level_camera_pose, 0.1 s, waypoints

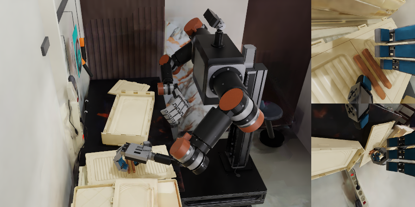R 85 1162 1546, -75 60 -30, 25 67 70, 68, tips -99 -55 142, -118 -139 144, -91 -155 141, -63 -171 138. L -138 1255 1260, -20 98 -8, -94 -22 -26, 21, tips -99 65 136, -99 116 135, -60 109 119, -32 119 108. Camera 1322, 0 56 83, 100 0 0
R521790636425560470525567570068t500500500i500500500m500500500r500500500 L465814565480598492406478474021t500500500i500500500m500500500r500500500

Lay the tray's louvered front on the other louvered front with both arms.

R522790637425560471526567570071m500501500r500501500 L465815565479597490406477475020t500501499
